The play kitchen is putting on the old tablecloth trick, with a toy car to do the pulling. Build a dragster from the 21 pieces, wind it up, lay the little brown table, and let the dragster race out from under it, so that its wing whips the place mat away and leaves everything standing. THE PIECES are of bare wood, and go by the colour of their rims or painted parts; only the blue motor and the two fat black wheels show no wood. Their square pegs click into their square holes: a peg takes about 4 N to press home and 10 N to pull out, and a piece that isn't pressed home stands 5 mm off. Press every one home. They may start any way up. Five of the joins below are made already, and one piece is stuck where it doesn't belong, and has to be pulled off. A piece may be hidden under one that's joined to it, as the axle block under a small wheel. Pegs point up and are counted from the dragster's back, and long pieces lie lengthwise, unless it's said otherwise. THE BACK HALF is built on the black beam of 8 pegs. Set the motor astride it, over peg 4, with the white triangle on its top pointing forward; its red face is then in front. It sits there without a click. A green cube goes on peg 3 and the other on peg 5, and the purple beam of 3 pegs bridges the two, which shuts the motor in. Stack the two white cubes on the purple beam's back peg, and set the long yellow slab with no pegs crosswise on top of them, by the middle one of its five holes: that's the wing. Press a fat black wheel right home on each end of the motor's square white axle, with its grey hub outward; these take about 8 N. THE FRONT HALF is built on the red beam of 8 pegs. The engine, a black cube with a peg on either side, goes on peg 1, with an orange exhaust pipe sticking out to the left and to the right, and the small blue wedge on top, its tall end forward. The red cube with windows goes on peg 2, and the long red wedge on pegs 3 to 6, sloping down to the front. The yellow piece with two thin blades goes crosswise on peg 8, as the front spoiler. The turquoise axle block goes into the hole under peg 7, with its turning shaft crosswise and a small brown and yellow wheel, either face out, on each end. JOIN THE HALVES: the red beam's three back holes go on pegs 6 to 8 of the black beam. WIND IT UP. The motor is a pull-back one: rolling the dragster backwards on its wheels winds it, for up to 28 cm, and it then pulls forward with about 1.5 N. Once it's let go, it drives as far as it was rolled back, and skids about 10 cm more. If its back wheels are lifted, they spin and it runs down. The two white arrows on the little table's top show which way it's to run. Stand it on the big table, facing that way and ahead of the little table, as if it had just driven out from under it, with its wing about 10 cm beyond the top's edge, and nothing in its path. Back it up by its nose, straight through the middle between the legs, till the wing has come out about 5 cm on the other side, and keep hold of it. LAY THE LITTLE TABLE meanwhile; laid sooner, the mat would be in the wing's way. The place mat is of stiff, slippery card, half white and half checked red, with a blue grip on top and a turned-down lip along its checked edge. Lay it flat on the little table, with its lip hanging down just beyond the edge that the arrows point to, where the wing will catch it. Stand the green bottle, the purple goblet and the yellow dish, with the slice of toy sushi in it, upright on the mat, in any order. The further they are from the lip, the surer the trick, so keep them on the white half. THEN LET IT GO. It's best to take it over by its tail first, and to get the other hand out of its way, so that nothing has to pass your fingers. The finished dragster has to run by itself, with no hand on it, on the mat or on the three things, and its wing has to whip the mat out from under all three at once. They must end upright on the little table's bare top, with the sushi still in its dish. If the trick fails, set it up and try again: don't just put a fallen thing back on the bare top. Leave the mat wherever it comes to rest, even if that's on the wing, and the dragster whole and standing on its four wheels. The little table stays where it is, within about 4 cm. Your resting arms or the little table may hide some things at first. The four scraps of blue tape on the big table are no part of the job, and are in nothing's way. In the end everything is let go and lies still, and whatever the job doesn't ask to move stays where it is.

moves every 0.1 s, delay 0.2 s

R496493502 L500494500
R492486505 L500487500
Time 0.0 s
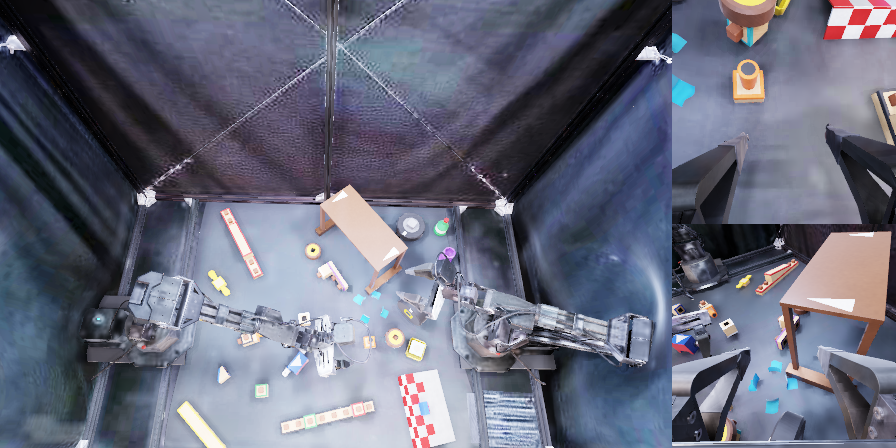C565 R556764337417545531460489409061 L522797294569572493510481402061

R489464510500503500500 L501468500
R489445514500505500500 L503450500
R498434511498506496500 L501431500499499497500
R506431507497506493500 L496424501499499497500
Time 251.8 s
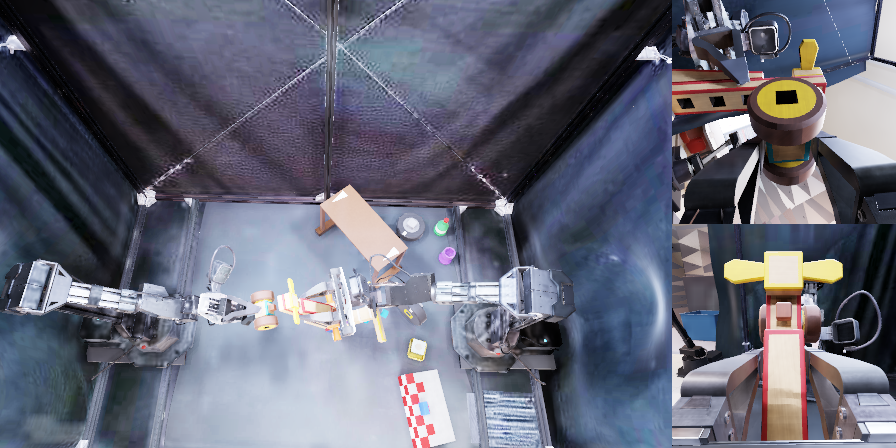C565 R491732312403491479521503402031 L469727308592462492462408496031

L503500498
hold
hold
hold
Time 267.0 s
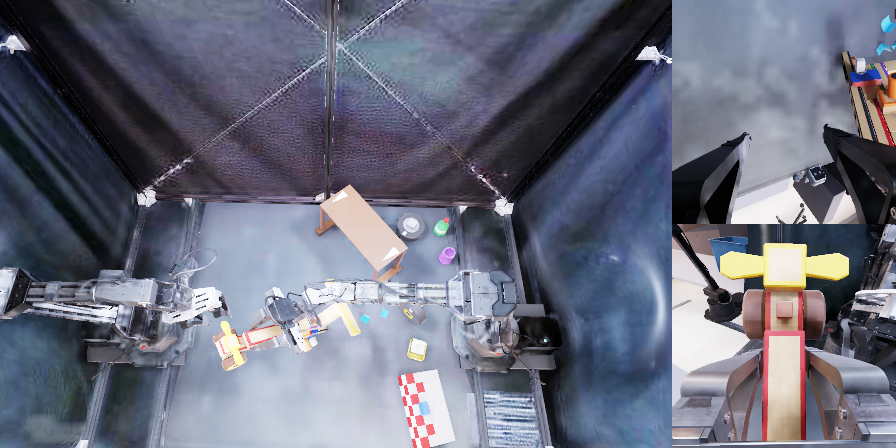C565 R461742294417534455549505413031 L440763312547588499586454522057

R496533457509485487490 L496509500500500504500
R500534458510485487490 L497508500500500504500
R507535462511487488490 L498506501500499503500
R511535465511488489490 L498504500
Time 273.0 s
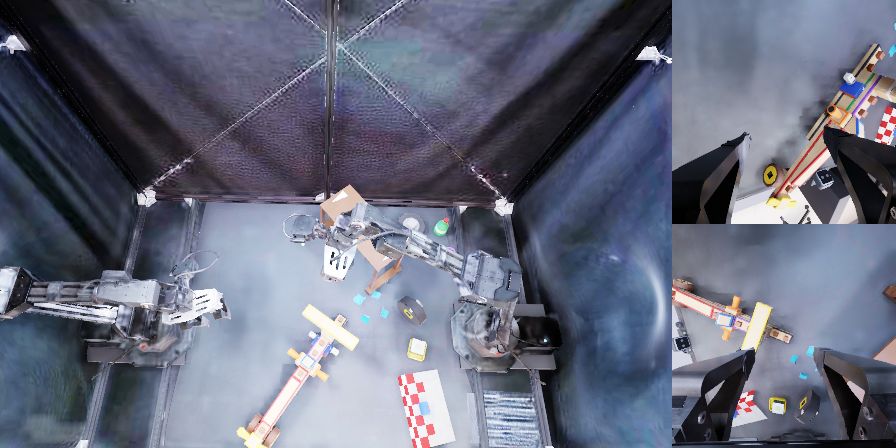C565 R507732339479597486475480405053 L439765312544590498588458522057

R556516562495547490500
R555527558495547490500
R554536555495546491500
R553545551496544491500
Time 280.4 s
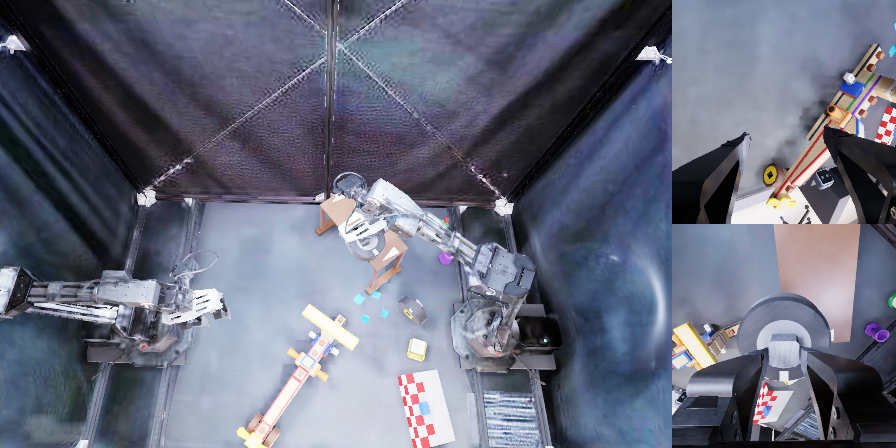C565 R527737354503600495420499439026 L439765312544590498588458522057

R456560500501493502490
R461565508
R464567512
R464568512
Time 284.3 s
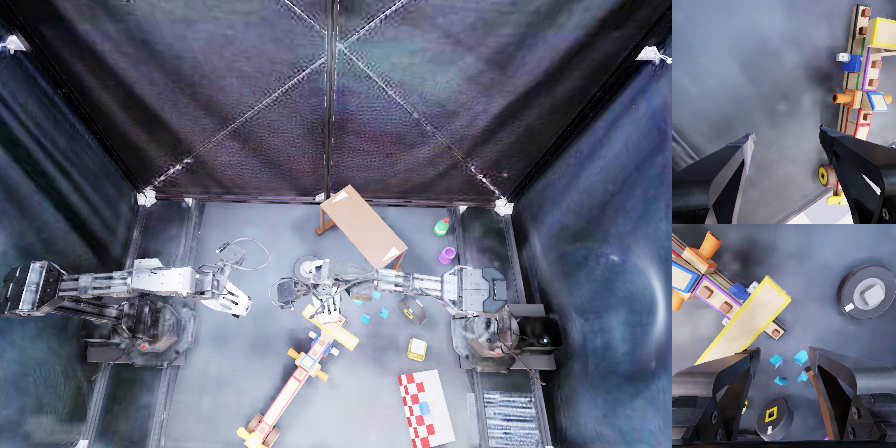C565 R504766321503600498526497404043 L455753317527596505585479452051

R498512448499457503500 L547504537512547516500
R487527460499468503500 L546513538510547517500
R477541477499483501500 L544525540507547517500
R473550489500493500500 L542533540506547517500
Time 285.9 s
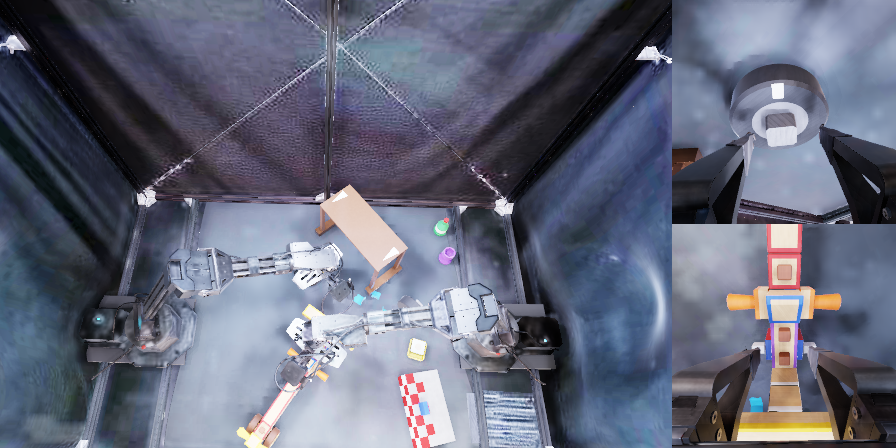C565 R497781295500600498584499446043 L491797352477596518430497428051

L503487503501499497500
L503489502
L502491501
L501494501
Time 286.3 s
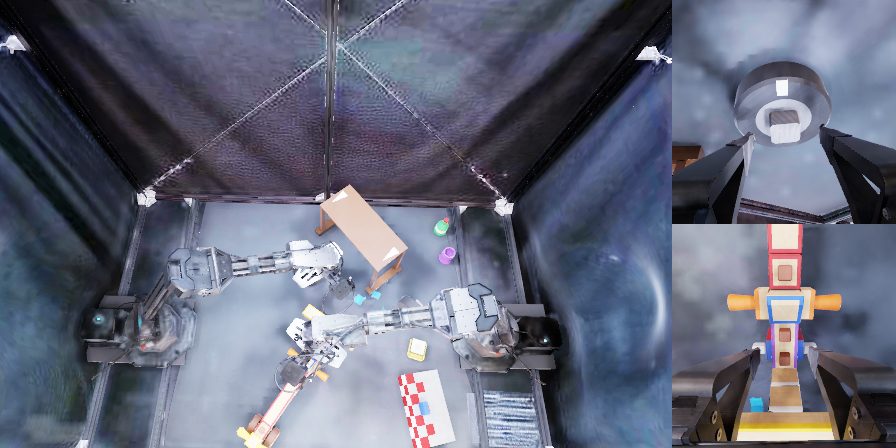C565 R497781295500600498584499447043 L492796353479596518431498428051

L500497500
hold
hold
hold
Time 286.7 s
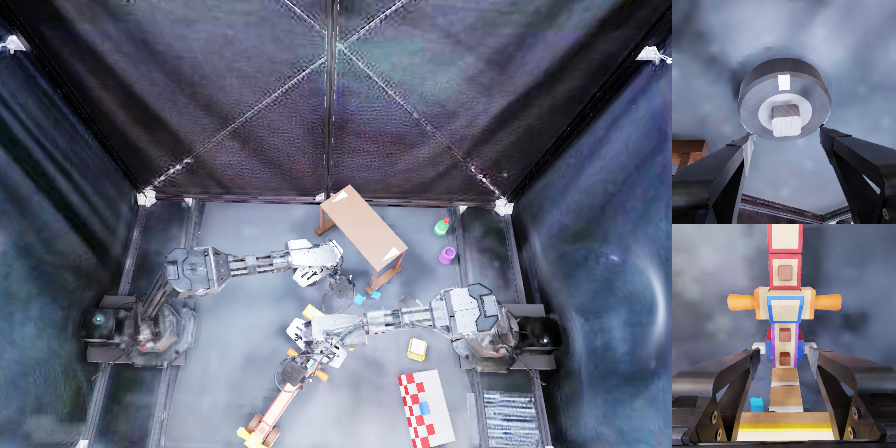C565 R497781295500600498584499447043 L492794353480596519431500428051

hold
R500504499 L498504501
R499507499 L496507502
R499517499 L494514504
R501526499 L492521505
R502532498 L493520505
R502534498 L493519503
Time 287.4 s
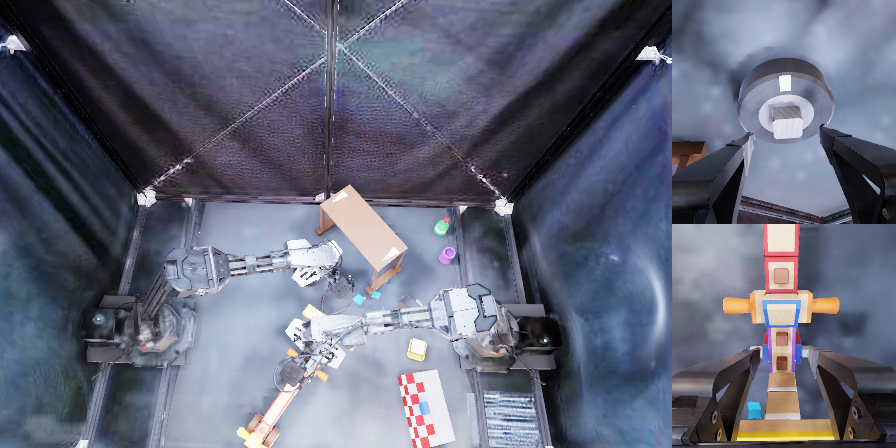C565 R496783295498600498584500446043 L491796354481596519431501428051

R502530498 L495513501
R503526499499500498500 L495511499
R504517498 L496509500
R504511499 L496509500
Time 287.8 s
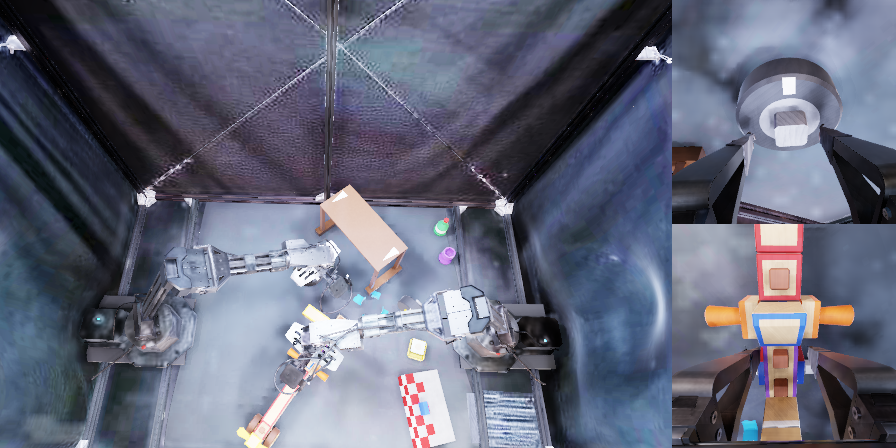C565 R495793294498600497584500446043 L491799355482596519431502428051

R504509500 L496509500
R504508501 L496509500
R504507501 L496508500
R505508501 L497506499
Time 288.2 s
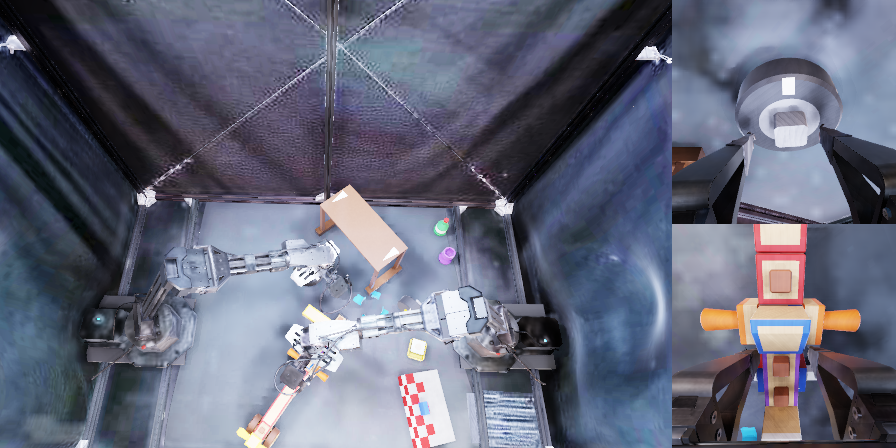C565 R495794294498600497585499447043 L490799355482596519431501428051

R504507501500501499474 L498504499499500501462
R504507501501501499474 L500502499499500500462
R502503501501501499485 L500501500499500500475
R502503501501500499488 L500501500499500500488
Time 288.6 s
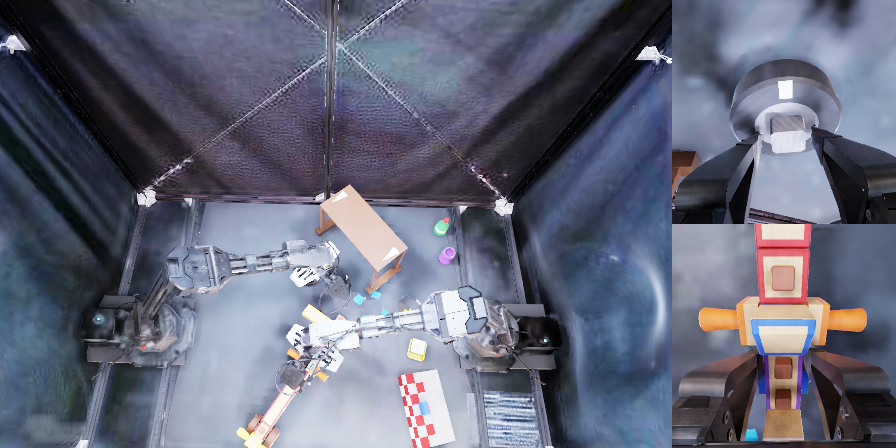C565 R496796294499600496585499447032 L490801355480596519431500428032

R503503500500500499488 L500501500500500500488
R502502500500500499488 L500501500500500500488
R502503501
R502503501
R502503501
R502503501
R502502501
R502502501
R502503501
R502502501
R502503501
R502502501
R502502501
R502502501
R502502500
R501500499501500499490 L500496500
R501498499502500498490 L500492500
R500492498504500497490 L497480503501500498490
R499487498506500496490 L496467506503499496490
R498484497506500496490 L488455515509496489490
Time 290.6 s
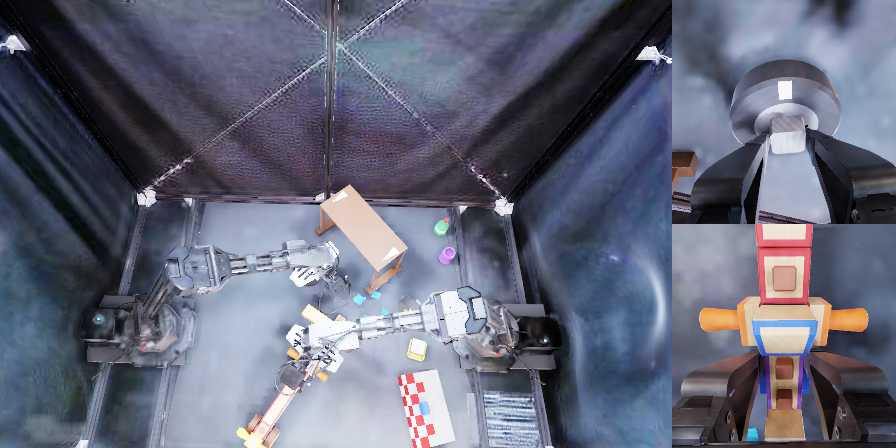C565 R496796294500600498584498446031 L489800355480596519431499427026

R495482495505499499490 L481449523514494484490
R495484495503499501490 L475445528518492479490
R494487495 L472444530519492476490
R495488496 L473442529520493473490
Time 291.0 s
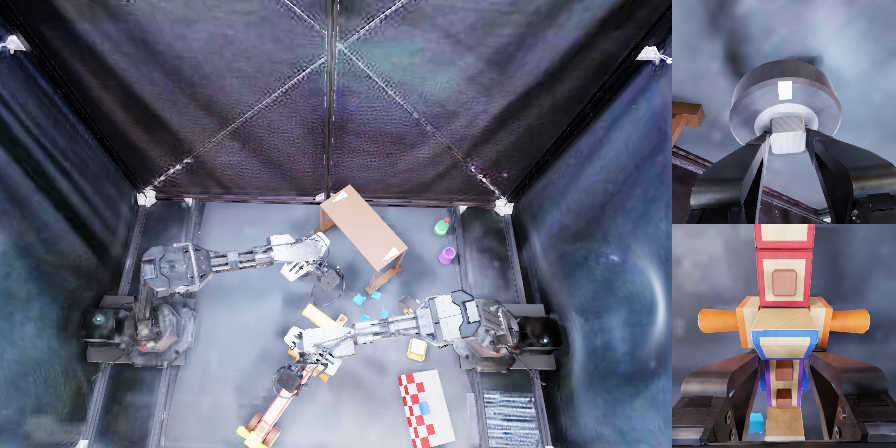C565 R496794294507600504584496445031 L484789360489595528436514424026

R495489496 L474441528520493471490
R495489496 L480440524520496467490
R495489496 L485440521521498465490
R495491497 L495449511518504463490
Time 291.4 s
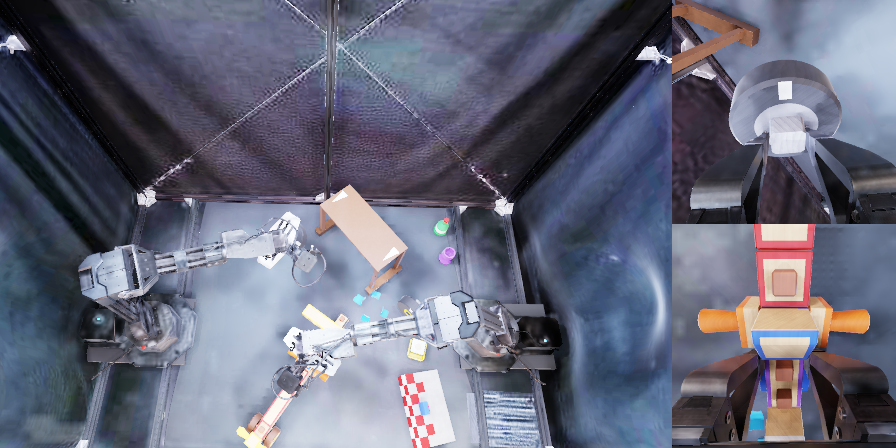C565 R496794293507600505584496445031 L474771369515586549455550426026

R496492498 L505456502516510463490
R497493500 L516477485509517466490
R498494501 L524492472504523469490
R499496502 L528515456495527476490
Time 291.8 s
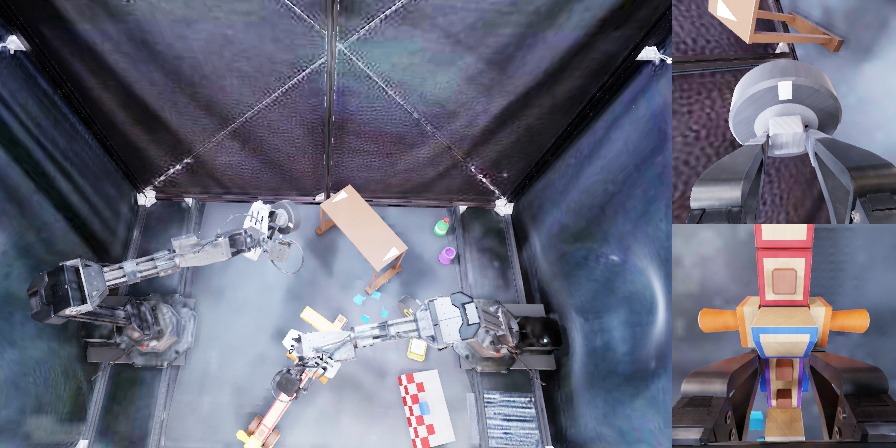C565 R496792292506600505584497446031 L472755372555557561484579441026

R499496502 L528530446490530482490
R499496502 L524542440483529487490
R499496501 L519549439477527490490
R500497500 L511554438472526495490
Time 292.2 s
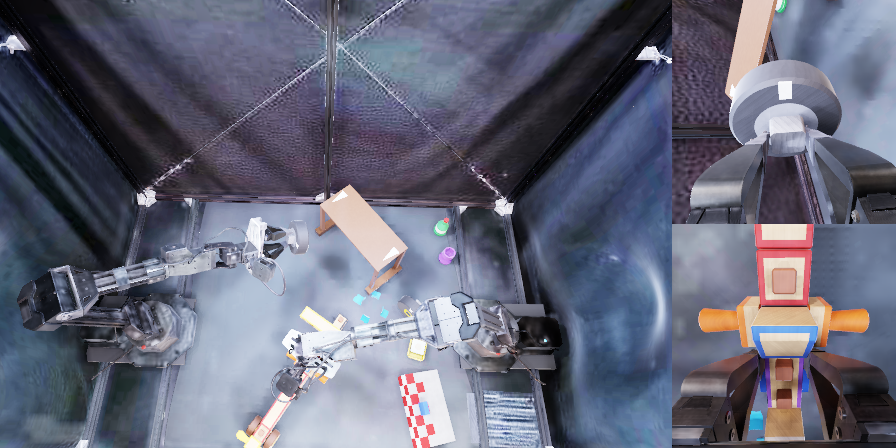C565 R496792292506600505584497446031 L480763356584544533484578439026

R500497500 L506555438470525497490
R499497500 L500553439466523500490
L496550441463521501490
L493544447462518502490
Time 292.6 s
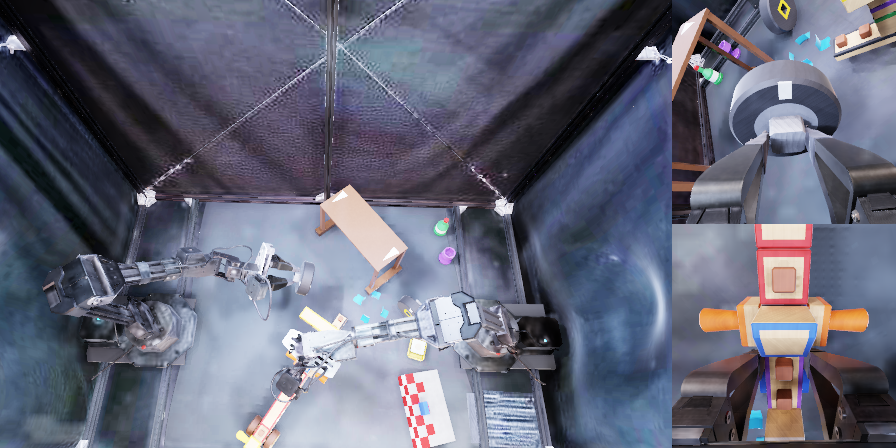C565 R495791292505600505584498446031 L482779338590544496468558425026

L491538452461515503490
L493528461465512503490
L496520469470510502490
L503510480482506501490
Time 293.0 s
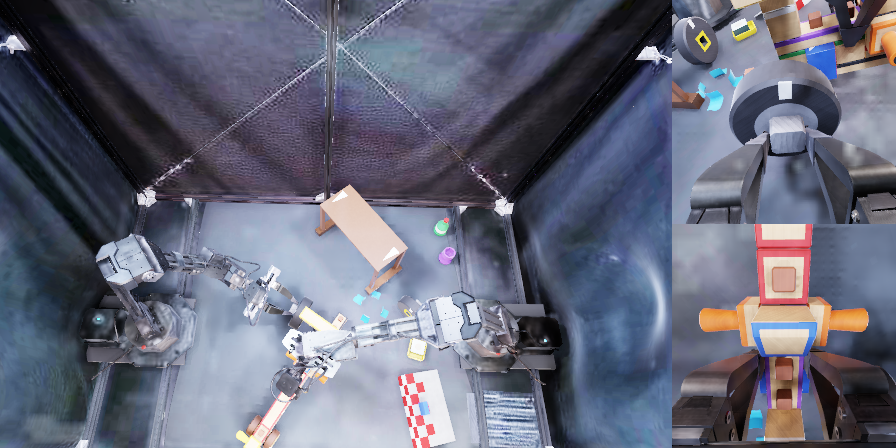C565 R495791292505600505584498446031 L479793320583537458449519416026

L507504487490503500490
L507501492496501499490
L505500493
L503499496
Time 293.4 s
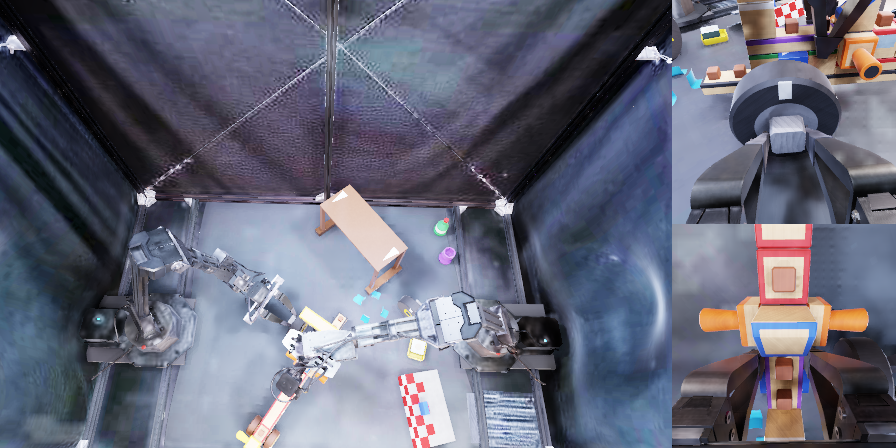C565 R495791292505600505584498446031 L479797315580529447444500417026

L503499497
L503499497
L502499497
L501499497
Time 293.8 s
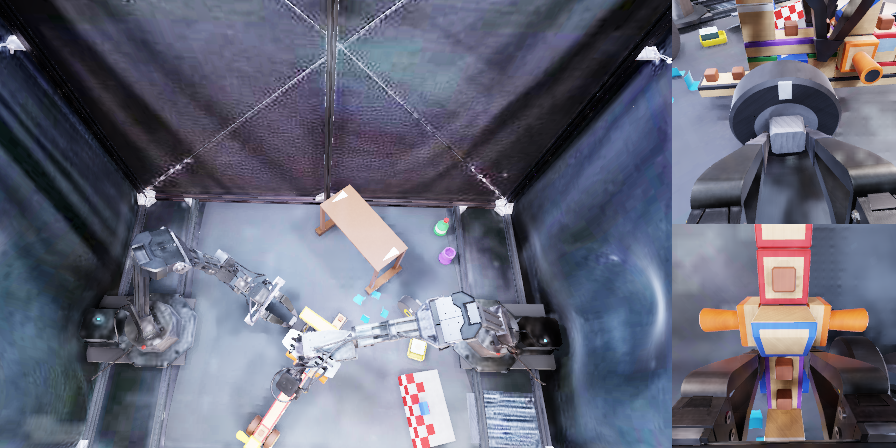C565 R495791292505600505584498446031 L480797314580528446444499417026

L501499498
hold
hold
hold
